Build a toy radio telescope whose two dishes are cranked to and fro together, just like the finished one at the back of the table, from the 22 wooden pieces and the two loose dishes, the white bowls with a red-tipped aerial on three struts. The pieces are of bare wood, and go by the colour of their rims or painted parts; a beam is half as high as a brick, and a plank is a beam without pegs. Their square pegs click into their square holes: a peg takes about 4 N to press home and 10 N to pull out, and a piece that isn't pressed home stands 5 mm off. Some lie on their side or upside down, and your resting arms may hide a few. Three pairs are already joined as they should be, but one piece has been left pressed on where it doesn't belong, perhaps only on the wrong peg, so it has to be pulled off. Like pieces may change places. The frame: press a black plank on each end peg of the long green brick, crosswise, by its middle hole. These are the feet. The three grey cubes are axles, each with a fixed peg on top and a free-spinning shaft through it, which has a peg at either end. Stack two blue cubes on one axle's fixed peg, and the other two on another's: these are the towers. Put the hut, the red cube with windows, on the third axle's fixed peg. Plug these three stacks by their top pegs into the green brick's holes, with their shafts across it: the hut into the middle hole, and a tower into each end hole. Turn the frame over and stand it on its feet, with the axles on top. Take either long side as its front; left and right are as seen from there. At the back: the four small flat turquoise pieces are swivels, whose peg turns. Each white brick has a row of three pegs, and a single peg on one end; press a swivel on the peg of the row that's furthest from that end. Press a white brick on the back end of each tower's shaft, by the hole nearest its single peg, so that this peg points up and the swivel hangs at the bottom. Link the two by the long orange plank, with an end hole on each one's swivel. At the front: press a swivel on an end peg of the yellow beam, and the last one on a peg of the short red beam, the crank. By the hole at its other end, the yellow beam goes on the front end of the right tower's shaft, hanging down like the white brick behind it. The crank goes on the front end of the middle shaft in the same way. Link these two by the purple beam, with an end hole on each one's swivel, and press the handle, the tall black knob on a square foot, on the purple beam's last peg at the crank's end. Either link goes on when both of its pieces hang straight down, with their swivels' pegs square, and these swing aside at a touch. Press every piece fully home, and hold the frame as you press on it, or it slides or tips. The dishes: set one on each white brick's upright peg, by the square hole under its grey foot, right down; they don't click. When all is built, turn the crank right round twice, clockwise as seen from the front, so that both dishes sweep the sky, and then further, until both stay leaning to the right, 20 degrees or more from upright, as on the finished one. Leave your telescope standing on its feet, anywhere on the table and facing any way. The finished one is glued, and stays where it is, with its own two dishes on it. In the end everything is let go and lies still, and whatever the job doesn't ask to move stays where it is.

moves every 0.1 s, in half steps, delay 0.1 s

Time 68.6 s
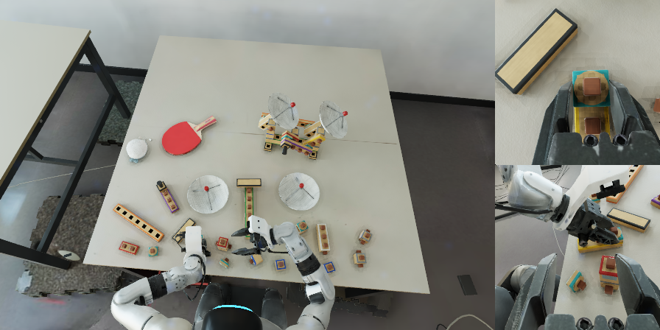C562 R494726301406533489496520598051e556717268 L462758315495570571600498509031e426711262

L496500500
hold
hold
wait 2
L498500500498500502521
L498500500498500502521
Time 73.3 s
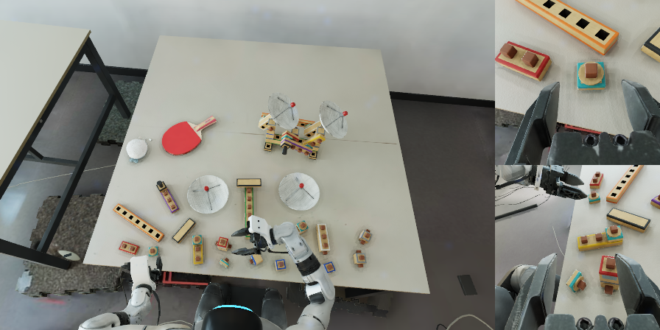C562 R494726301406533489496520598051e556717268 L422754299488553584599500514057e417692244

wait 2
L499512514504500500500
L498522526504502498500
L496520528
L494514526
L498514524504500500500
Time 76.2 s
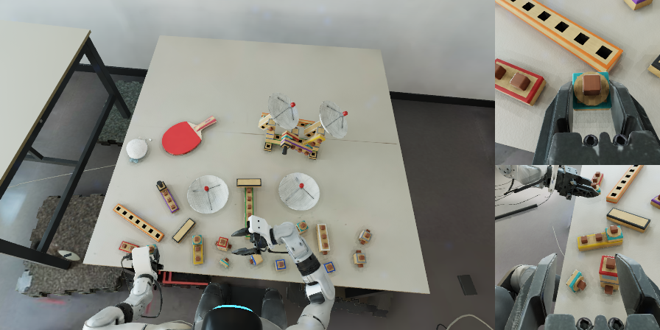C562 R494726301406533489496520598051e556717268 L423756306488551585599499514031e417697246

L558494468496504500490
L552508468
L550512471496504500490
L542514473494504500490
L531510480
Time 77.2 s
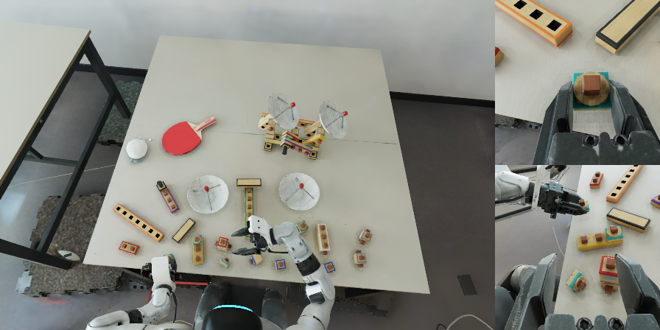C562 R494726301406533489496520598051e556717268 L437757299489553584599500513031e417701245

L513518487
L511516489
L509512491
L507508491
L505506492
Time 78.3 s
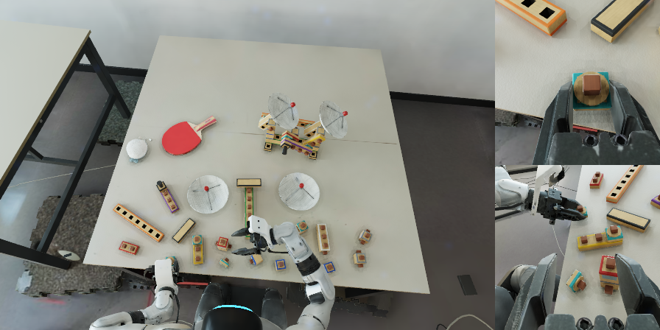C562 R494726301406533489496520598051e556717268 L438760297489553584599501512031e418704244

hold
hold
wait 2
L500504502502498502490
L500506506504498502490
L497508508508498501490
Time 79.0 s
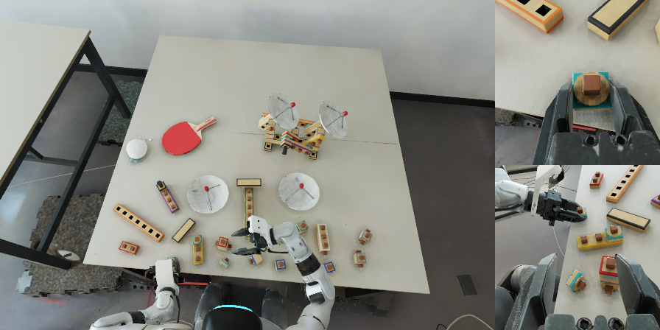C562 R494726301406533489496520598051e556717268 L439761297490553584599500512031e418705244

L495508510508500501490
L495504508508500499490
L496500504
L496498502
hold
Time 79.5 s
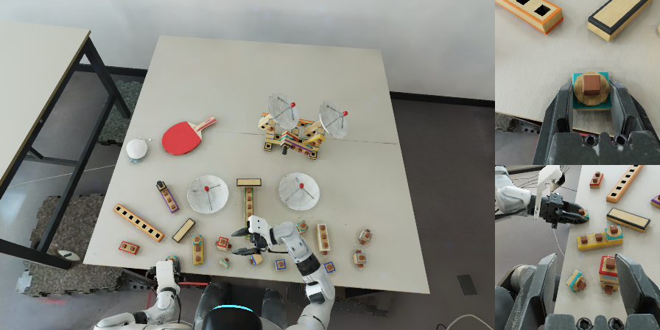C562 R494726301406533489496520598051e556717268 L439762298490550586599499512031e419708244

hold
L498500500500498502521
L498498502500498502521
L498498502500500502518
hold
hold
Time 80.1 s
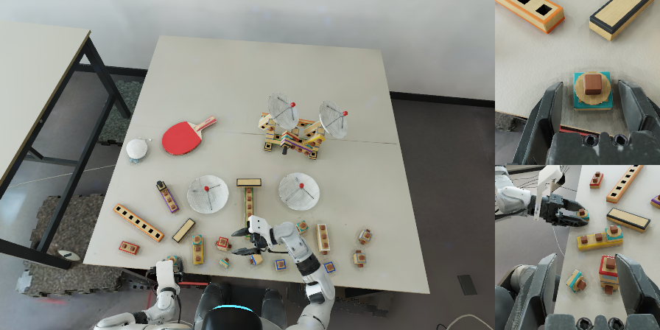C562 R494726301406533489496520598051e556717268 L439762298489550586599500513051e418707244

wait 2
L503486486
L504474472498500500500
L507464459
L511464457496502498500
L512458463496502498506
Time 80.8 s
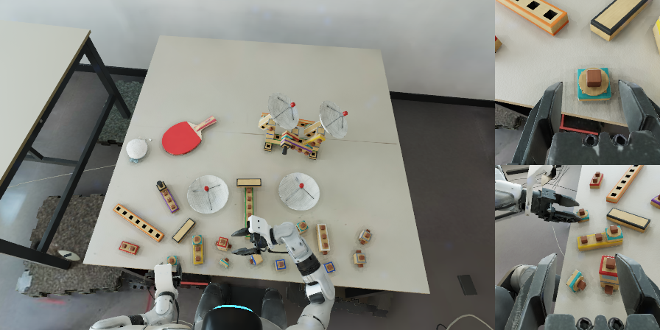C562 R494726301406533489496520598051e556717268 L439757294489550586599502512051e417703243

L508448469496500496506
L507472483
L506498494
L502518502
L496522502
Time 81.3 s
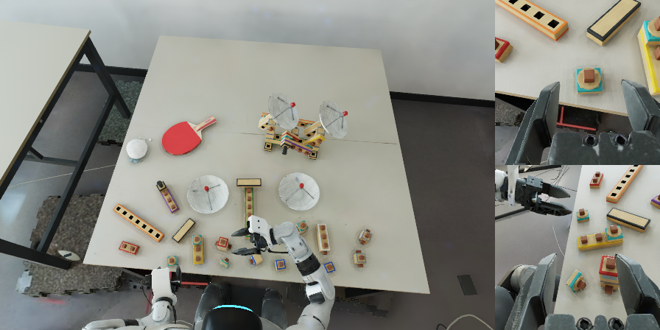C562 R494726301406533489496520598051e556717268 L440750290490551585599500512057e416696242

L496522502
L496518502
L498512500
L498508498
L500506496
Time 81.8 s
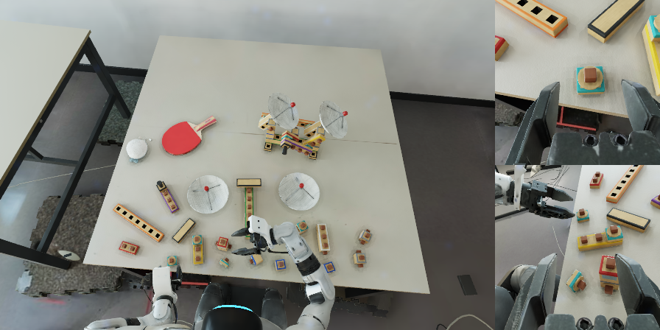C562 R494726301406533489496520598051e556717268 L440753291490551585599501512057e417699242

L500506496
L500504498
L500504496
L500504496
L500504498
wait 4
L499514512
L497524522
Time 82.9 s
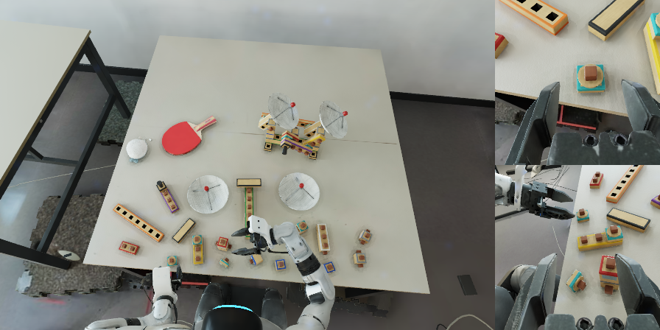C562 R494726301406533489496520598051e556717268 L440754291490552585599500512057e417699243

L496522522
L495518520
L495514520502500500500
L497514520
L495510518
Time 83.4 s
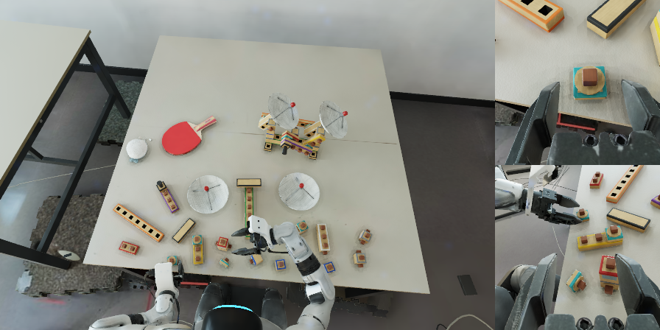C562 R494726301406533489496520598051e556717268 L440759295490553584599500512057e417704244

L497504514
L497504514
L497504516504500500500
L497506518
L497504514
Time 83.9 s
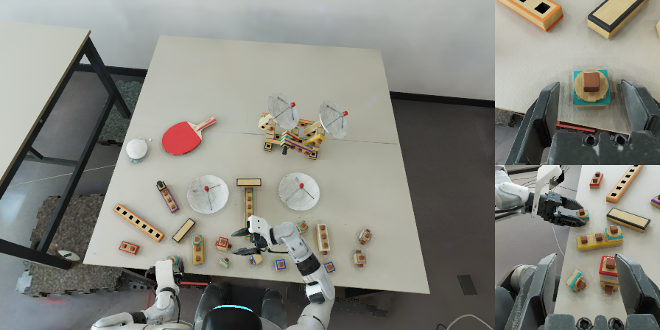C562 R494726301406533489496520598051e556717268 L439762297490553584599499512057e418706244

L499498510504500500460
L499496508502500500460
L498494506502500500460
L498496506502498500470
L498494506502500500469
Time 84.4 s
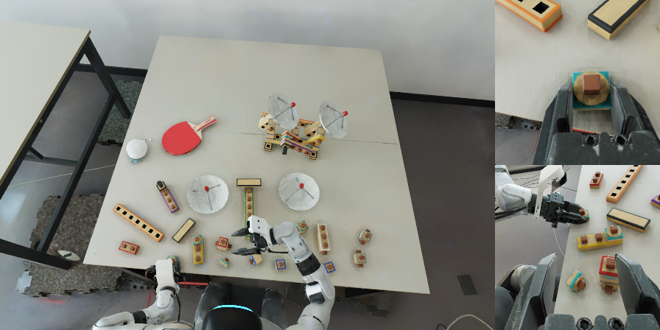C562 R494726301406533489496520598051e556717268 L439762298490553585599499512031e418707244

L498496506502500500469
L498496504
hold
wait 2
L500478502
L500458502
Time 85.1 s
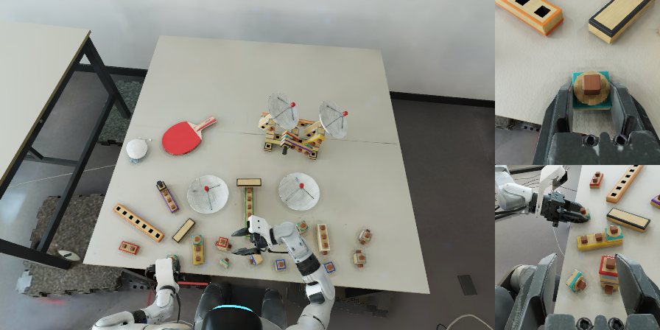C562 R494726301406533489496520598051e556717268 L439761299490552585599499512031e418706245

L520462495500500502490
L537480487
L543490487
L529492490
L519504491
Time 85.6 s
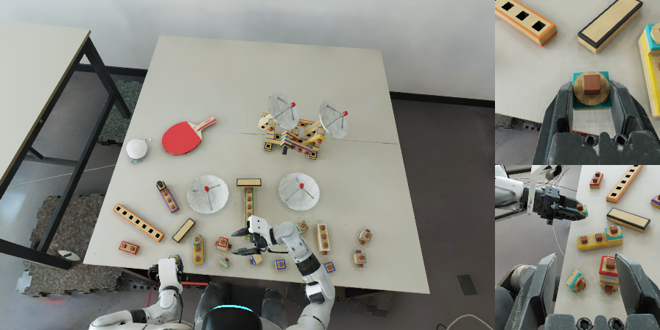C562 R494726301406533489496520598051e556717268 L443756298489552585599500513031e418704245

L514514493498502502490
L512520493
L508520493
L508518493
L508518493
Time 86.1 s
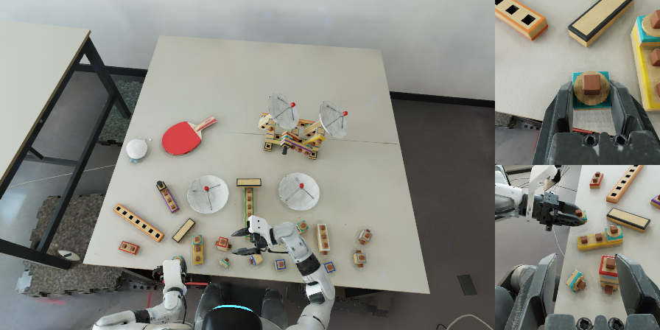C562 R494726301406533489496520598051e556717268 L445758297489552585599501512031e418707245

L508516493
L506510494
L504506496
L502504494
L502504496
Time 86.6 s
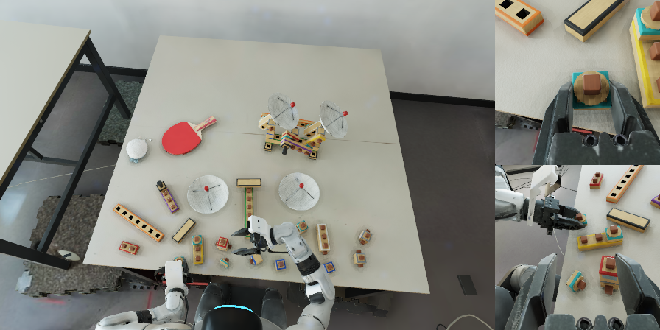C562 R494726301406533489496520598051e556717268 L446760297489552585599501512031e419709245

L504504496
L504504496
L504502496
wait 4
L500504502
L500508504504500498490
L498512506
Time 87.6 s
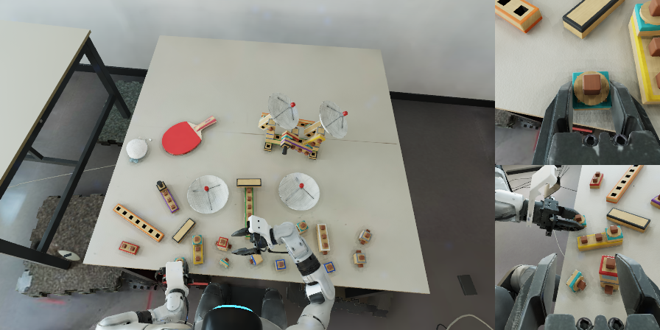C562 R494726301406533489496520598051e556717268 L447761296489552585599501512031e419710245

L497510508506500498490
L496506506
L498502504
hold
hold
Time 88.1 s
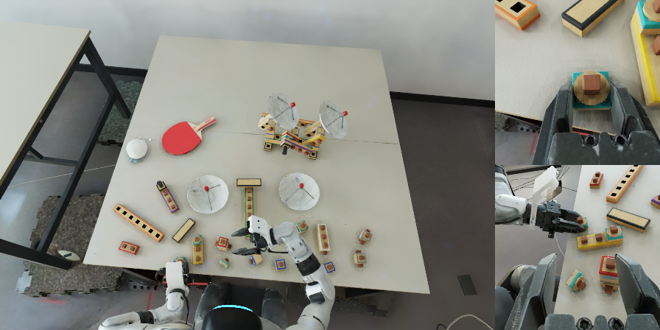C562 R494726301406533489496520598051e556717268 L446762297490550586599499512031e420712245

hold
L498500502500500500521
L498500502500500500521
L500500502500500500518
hold
hold
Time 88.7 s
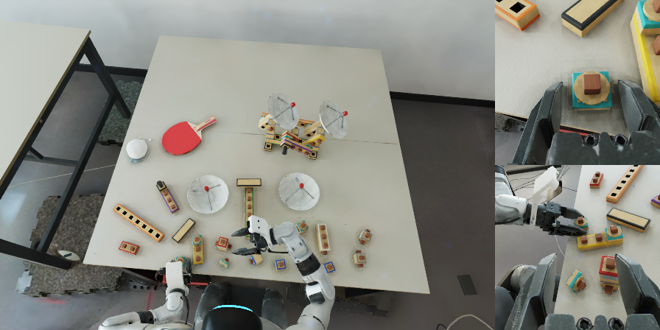C562 R494726301406533489496520598051e556717268 L446762297490550586599499511051e420711244

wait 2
L501486486
L504472470498500500500
L507462459
L511460459498502500500
L512450467498502500506
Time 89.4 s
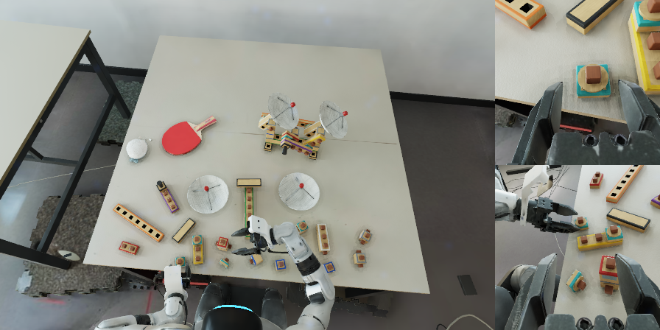C562 R494726301406533489496520598051e556717268 L446758293489551585599500512051e419708243

L510440475498500500506
L509466487
L506494496
L502512502
L498516504
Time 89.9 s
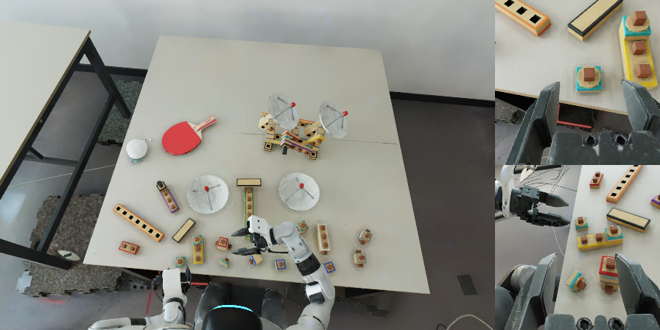C562 R494726301406533489496520598051e556717268 L447751290489552585599501512056e417703243

L498516506
L498514504
L498508502
hold
hold
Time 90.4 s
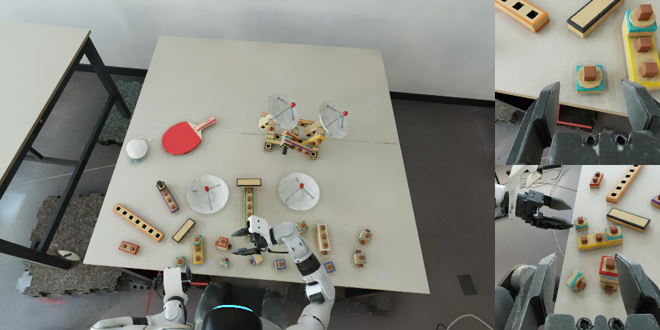C562 R494726301406533489496520598051e556717268 L447754291489552585599501512056e418705243

hold
hold
L499510512
L497520520502500498500
L496522522
L495520518502500498500
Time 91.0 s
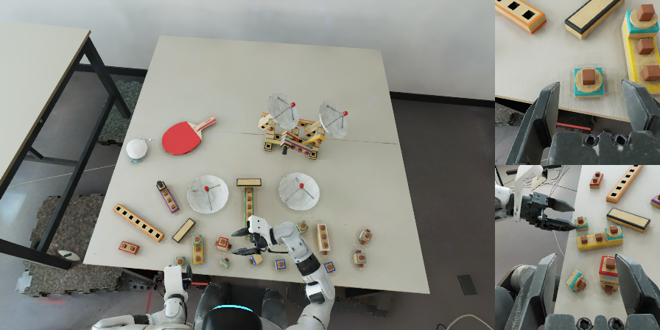C562 R494726301406533489496520598051e556717268 L447756293490552585599500512056e418706244

L495516518
L497516516
L497512514
L499508510
L499508510502500498500
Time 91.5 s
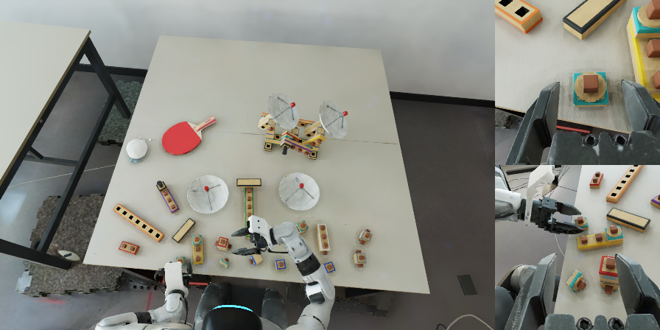C562 R494726301406533489496520598051e556717268 L447759296490551585599499512056e419709245

L499508512
L497510514
L497506510
L498502506500500500460
L500498504502500500460
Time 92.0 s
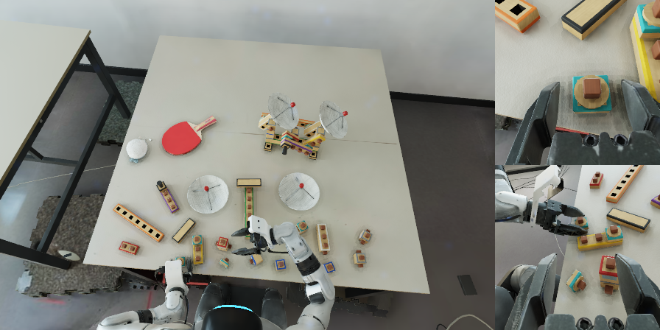C562 R494726301406533489496520598051e556717268 L446762298491551585599499511050e420710245

L500498502502500500460
L500498502502500500470
L500498502502500500470
L500498502500500500470
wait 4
L494472502500496500490
L488444503500490500490
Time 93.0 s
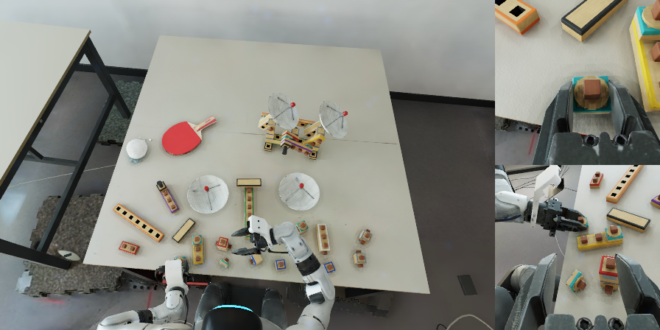C562 R494726301406533489496520598051e556717268 L446761298491551586599498511031e419710245

L466442506500474500490
L453456509500462500490
L441476512500454500490
L435484512500452500490
L433490511500452500490
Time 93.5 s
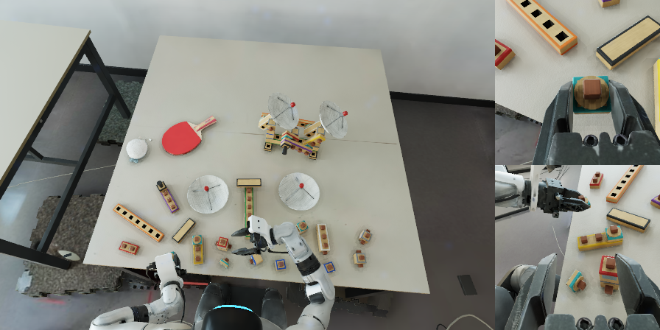C562 R494726301406533489496520598051e556717268 L438751300472550582594500533031e418704247

L433492511500452502490
L433494511500450502490
L433494511500450502490
L431494511500450502490
L429492511500450502490
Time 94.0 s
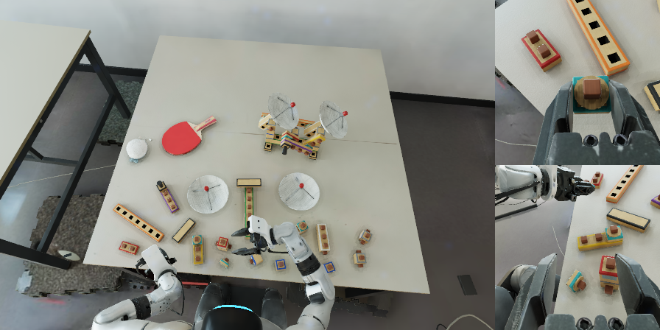C562 R494726301406533489496520598051e556717268 L424750303445550567577501564031e419705249

L428492509500450500490
L430492509500450500490
L432492509500452502490
L438492508500456502490
L452492505500466502490
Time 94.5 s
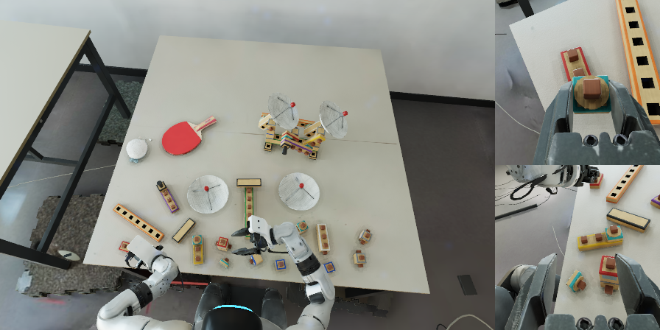C562 R494726301406533489496520598051e556717268 L410748305425550543551501586031e420707253

L462500505500472502490e509520507
L468506504500478502490e510524505
L470506504502480502490
L472498506504484504490
L480500505504488502490
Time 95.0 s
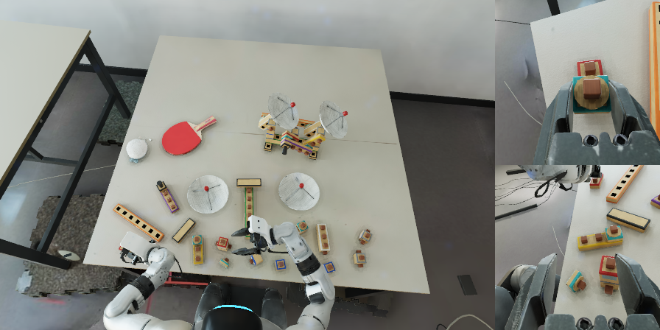C562 R494726301406533489496520598051e556717268 L404750305418550529535503594031e422711255

L486502505504492502490
L492504505
L496504506
L496502506
L496502504
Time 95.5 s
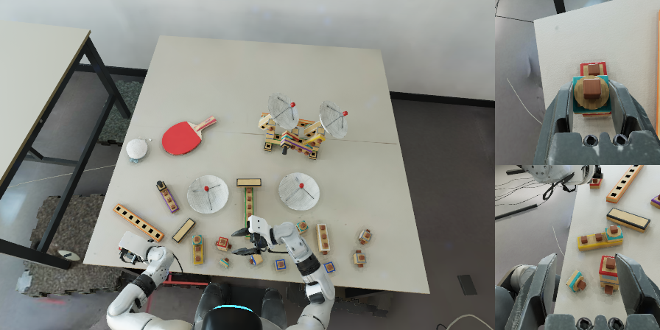C562 R494726301406533489496520598051e556717268 L402752305417550525531503595031e423713256

L496500504
L498498504
L496498504
L496498504
L496496502
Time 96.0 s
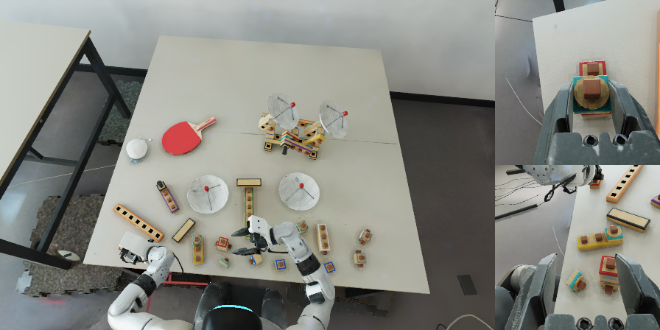C562 R494726301406533489496520598051e556717268 L402753305417549525531502595031e424713256

L498496502
L498496502
L498496502
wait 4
L500500504
L498500506
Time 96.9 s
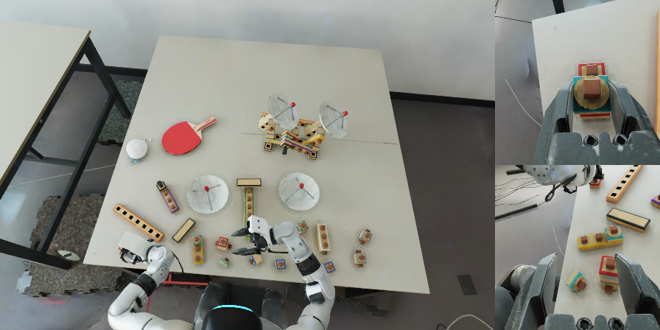C562 R494726301406533489496520598051e556717268 L402753306417549526530502595031e424713256

L498502506
L500506502
L502508500
L502510500
L502508500
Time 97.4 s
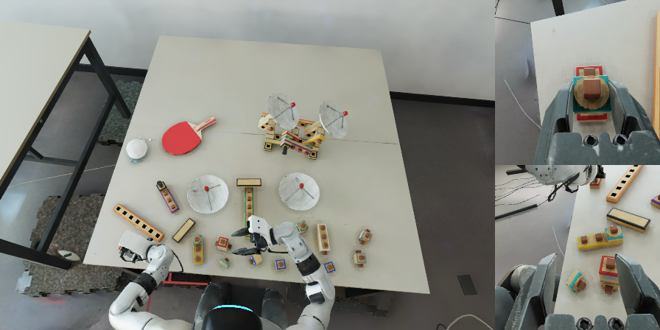C562 R494726301406533489496520598051e556717268 L401753307416548526530501595031e424714257

L502506498
L502504498
L502504500
L502504500
L502504498
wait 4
L502502500
hold
L502502500
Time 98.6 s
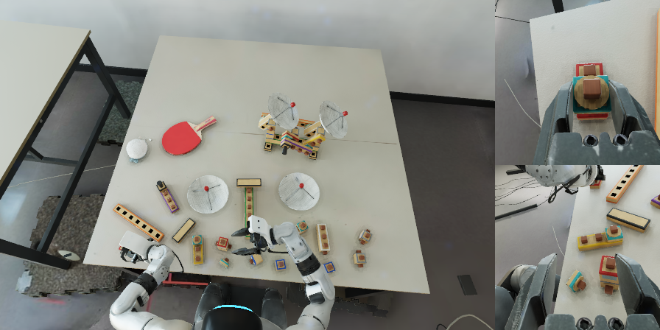C562 R494726301406533489496520598051e556717268 L402754306417549526530502595031e424714257

L500502500
L500504500
L498506500
L498504500
hold
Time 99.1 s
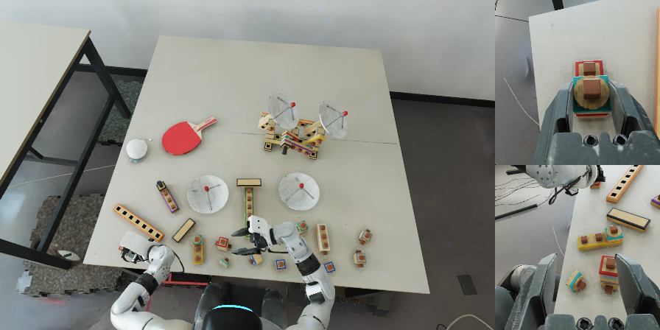C562 R494726301406533489496520598051e556717268 L402754306417549526530501595031e425715257

hold
hold
L498498502
L498496502
hold
hold
L500500502
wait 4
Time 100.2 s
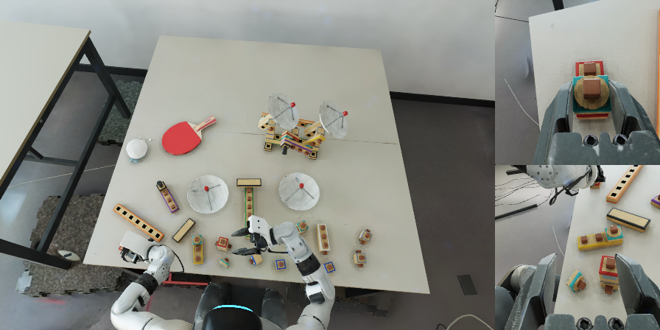C562 R494726301406533489496520598051e556717268 L401755307416549526530502595031e425715257

hold
L500502500
L500504500
L500506500
L500506498
L500506498
L500506498
L500504498
